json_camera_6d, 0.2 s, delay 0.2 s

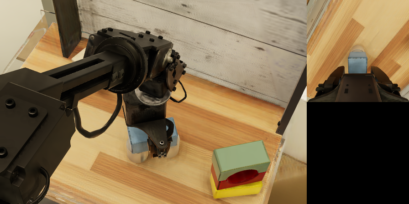R 1 37 621, 0 52 85, -21 -83 51, 43. Camera 604, 0 -52 -85
{"arm": {"position": [0.001, 0.037, 0.621], "rotation": [-0.978, 0.178, -0.109, -0.208, -0.835, 0.510], "gripper": 0.043}}

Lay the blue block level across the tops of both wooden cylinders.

{"arm": {"position": [0.002, 0.012, 0.581], "rotation": [-0.981, 0.174, -0.081, -0.191, -0.845, 0.499], "gripper": 0.044}}
